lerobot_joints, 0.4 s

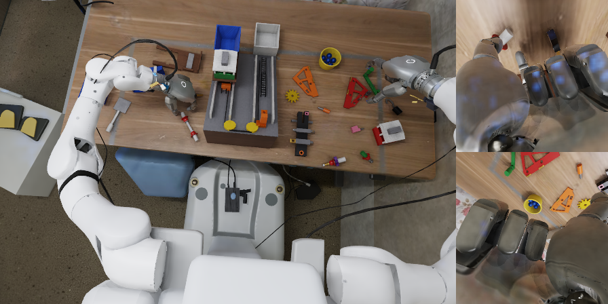R joints -67 -71 22 -108 -14 13 54, 507 -368 249, 0 0 -100, -100 -1 0, 95, tips -76 -108 235, -75 -223 234, -29 -143 139, -8 -144 134, 11 -149 126. L joints 18 52 38 -71 42 -70 -32, 448 239 45, -13 20 -97, 58 -78 -24, 26, tips -62 150 220, -63 186 222, -33 153 124, -12 156 120, 8 161 112. Camera 107 43 1037, 20 2 -98, 8 -100 0
{"right_j1.pos": -66.7, "right_j2.pos": -70.9, "right_j3.pos": 22.2, "right_j4.pos": -108.1, "right_j5.pos": -14.3, "right_j6.pos": 12.7, "right_j7.pos": 53.8, "right_grip.pos": 100, "right_thumb_x.pos": -75.9, "right_thumb_y.pos": -108.1, "right_thumb_z.pos": 234.9, "right_index_x.pos": -75.2, "right_index_y.pos": -222.9, "right_index_z.pos": 233.9, "right_middle_x.pos": -29.1, "right_middle_y.pos": -142.9, "right_middle_z.pos": 139.1, "right_ring_x.pos": -8.3, "right_ring_y.pos": -143.5, "right_ring_z.pos": 134.2, "right_little_x.pos": 11.3, "right_little_y.pos": -148.9, "right_little_z.pos": 126.0, "left_j1.pos": 18.4, "left_j2.pos": 51.9, "left_j3.pos": 38.1, "left_j4.pos": -70.6, "left_j5.pos": 42.3, "left_j6.pos": -70.1, "left_j7.pos": -32.2, "left_grip.pos": 27, "left_thumb_x.pos": -62.3, "left_thumb_y.pos": 149.9, "left_thumb_z.pos": 219.7, "left_index_x.pos": -63.2, "left_index_y.pos": 185.7, "left_index_z.pos": 221.6, "left_middle_x.pos": -32.9, "left_middle_y.pos": 153.4, "left_middle_z.pos": 123.6, "left_ring_x.pos": -11.7, "left_ring_y.pos": 156.0, "left_ring_z.pos": 119.8, "left_little_x.pos": 8.2, "left_little_y.pos": 161.3, "left_little_z.pos": 112.3}

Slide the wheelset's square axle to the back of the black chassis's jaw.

{"right_j1.pos": -66.7, "right_j2.pos": -70.9, "right_j3.pos": 22.2, "right_j4.pos": -108.1, "right_j5.pos": -14.3, "right_j6.pos": 12.7, "right_j7.pos": 53.8, "right_grip.pos": 100, "right_thumb_x.pos": -75.9, "right_thumb_y.pos": -108.1, "right_thumb_z.pos": 234.9, "right_index_x.pos": -75.2, "right_index_y.pos": -222.9, "right_index_z.pos": 233.9, "right_middle_x.pos": -29.1, "right_middle_y.pos": -142.9, "right_middle_z.pos": 139.1, "right_ring_x.pos": -8.3, "right_ring_y.pos": -143.5, "right_ring_z.pos": 134.2, "right_little_x.pos": 11.3, "right_little_y.pos": -148.9, "right_little_z.pos": 126.0, "left_j1.pos": 19.2, "left_j2.pos": 51.1, "left_j3.pos": 37.7, "left_j4.pos": -69.0, "left_j5.pos": 46.7, "left_j6.pos": -70.7, "left_j7.pos": -28.3, "left_grip.pos": 25, "left_thumb_x.pos": -62.3, "left_thumb_y.pos": 149.9, "left_thumb_z.pos": 219.7, "left_index_x.pos": -63.2, "left_index_y.pos": 185.7, "left_index_z.pos": 221.6, "left_middle_x.pos": -32.9, "left_middle_y.pos": 153.4, "left_middle_z.pos": 123.6, "left_ring_x.pos": -11.7, "left_ring_y.pos": 156.0, "left_ring_z.pos": 119.8, "left_little_x.pos": 8.2, "left_little_y.pos": 161.3, "left_little_z.pos": 112.3}
